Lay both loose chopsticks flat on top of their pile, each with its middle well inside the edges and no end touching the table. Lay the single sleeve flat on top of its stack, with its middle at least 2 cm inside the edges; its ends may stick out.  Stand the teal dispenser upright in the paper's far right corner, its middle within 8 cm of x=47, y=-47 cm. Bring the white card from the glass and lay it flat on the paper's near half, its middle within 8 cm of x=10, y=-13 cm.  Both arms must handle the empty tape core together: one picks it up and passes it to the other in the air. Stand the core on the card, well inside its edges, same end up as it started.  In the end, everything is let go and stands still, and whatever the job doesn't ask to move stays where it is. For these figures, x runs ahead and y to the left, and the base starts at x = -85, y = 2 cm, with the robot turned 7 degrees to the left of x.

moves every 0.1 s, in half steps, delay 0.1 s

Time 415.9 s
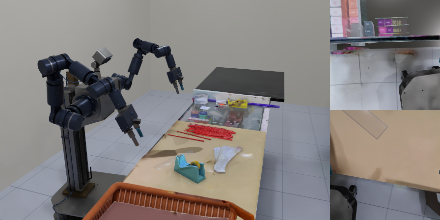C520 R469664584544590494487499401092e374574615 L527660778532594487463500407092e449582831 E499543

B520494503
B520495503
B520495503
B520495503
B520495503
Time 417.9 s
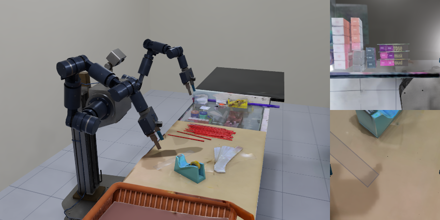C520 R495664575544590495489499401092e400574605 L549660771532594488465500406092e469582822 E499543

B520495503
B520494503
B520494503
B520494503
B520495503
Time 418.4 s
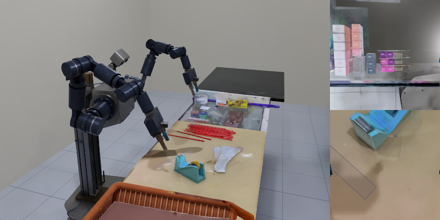C520 R502664573544590495490499401092e406574602 L554660770532594488466500406092e474582820 E499543

B520495502
B520495502
B520495503
B520495503
B520495503
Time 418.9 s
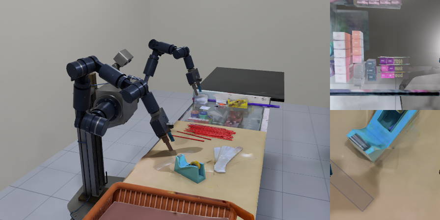C520 R509664571544590495491499400092e413574600 L559660768532594488466500406092e479582818 E499543

B520495503
B515496502
B510497501
B505497501
hold
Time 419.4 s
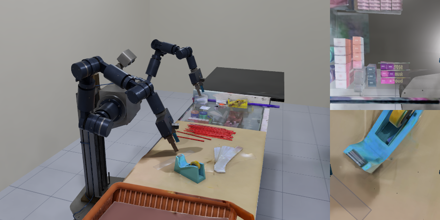C520 R514664570544590495491499400092e418574598 L564660767532594488467500406092e483582816 E499543

hold
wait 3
R502502502500504500500e506500507
R511508504498512500500e516500525
R520516508495524497500e527500549
R526524509493532495500e536502572
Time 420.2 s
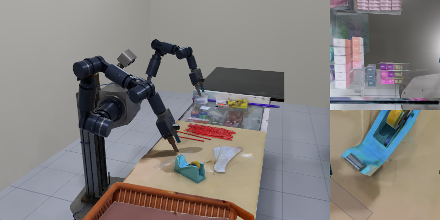C520 R516666570544589492484499401092e420574602 L564660766532594488467500406092e484582816 E499543

R528530508490538492500e546510588
R528536506489544488500e548518600
R526536505486546485500e548528606
R523534501486544483500e544536607
R516530499486538481500e538544600
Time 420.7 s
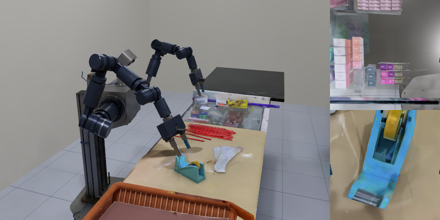C520 R523674572545583466446495416092e431578625 L564660766532594488467500406092e484582816 E499543

R511524495487534478500e528546590
R507516494487528480500e521542575
R503510495490520484500e512536557
R502506498494510491500e507522533
Re503508512
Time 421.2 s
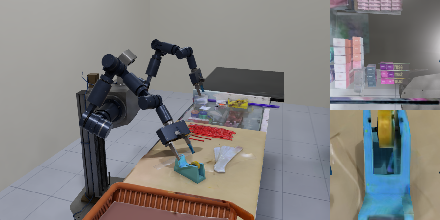C520 R525679571547570447426499433092e438588644 L564660766532594488467500406092e484582816 E499543

hold
hold
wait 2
R500512498500496498500
R499522494
R498528492500496500500
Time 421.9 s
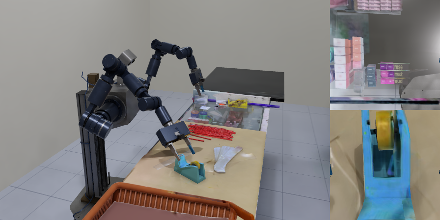C520 R526680570549569446426500433092e439588644 L564660766532594488467500406092e484582816 E499543

R499518496
R503518495
R507524492
R507528492
R505518495
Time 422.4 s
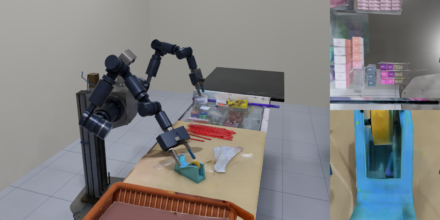C520 R526686568550569447427500432092e443587639 L564660766532594488467500406092e484582816 E499543

R505518495
R507522492
R503516495
R503514495
R505518495
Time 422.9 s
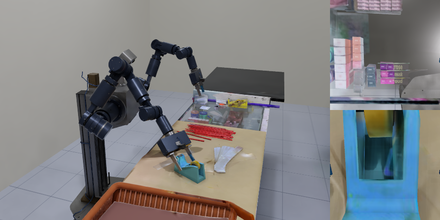C520 R527691567549569447427499432092e447588635 L564660766532594488467500406092e484582816 E499543

R503520497
R502516500
R500508500500498500460
R500502500500500500460
R500500500500500500461
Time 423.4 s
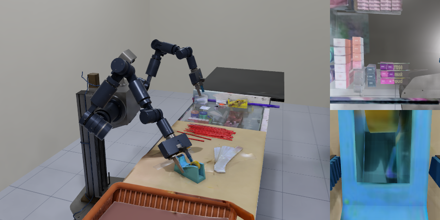C520 R528694567550569447427500431066e450588633 L564660766532594488467500406092e484582816 E499543

R500502500500500502477
R500502500502500500477
R498502500500500500477
R498486498
R500472500
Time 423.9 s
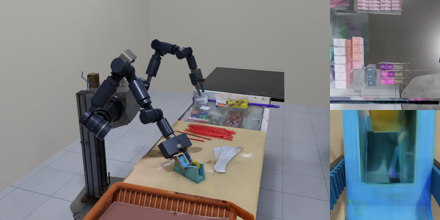C520 R528694567549569448427500431058e449588632 L564660766532594488467500406092e484582816 E499543

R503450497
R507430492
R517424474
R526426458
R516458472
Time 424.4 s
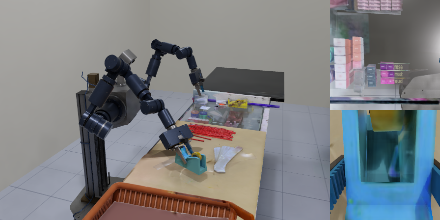C520 R530679563549570447427499431058e443586636 L564660766532594488467500406092e483582816 E499543

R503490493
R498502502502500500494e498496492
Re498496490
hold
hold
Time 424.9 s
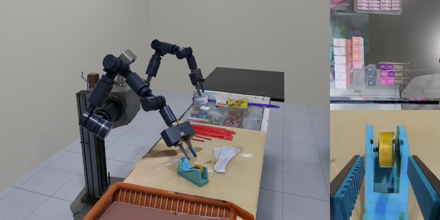C520 R532675561549569447427500432036e443585634 L564660766532594488467500406092e483582816 E499543

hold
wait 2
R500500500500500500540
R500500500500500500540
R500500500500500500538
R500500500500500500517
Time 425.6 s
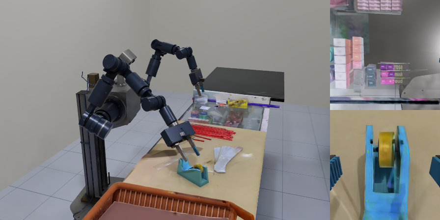C520 R532675561549569447427500432081e443585634 L564660766532594488467500406092e483582816 E499543

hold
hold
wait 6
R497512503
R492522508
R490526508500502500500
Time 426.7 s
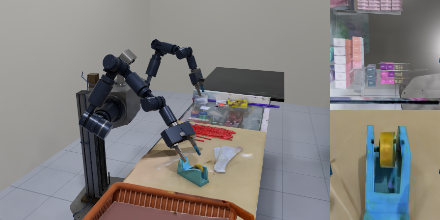C520 R531676561550569447427500431092e443585634 L564660766532594488467500406092e483582816 E499543

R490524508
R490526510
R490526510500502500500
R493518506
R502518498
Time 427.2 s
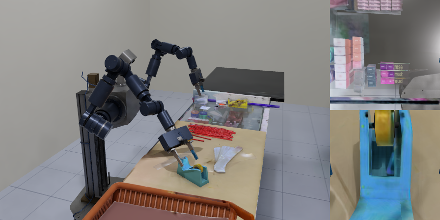C520 R529683563549569447426500433092e444586634 L564660766532594488467500406092e483582816 E499543

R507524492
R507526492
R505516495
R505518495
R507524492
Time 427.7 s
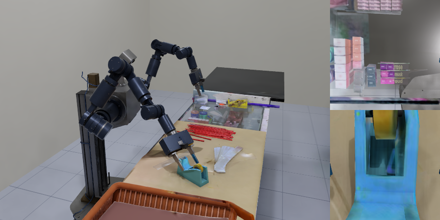C520 R530688562548569446426499432092e448587632 L564660766532594488467500406092e483582816 E499543

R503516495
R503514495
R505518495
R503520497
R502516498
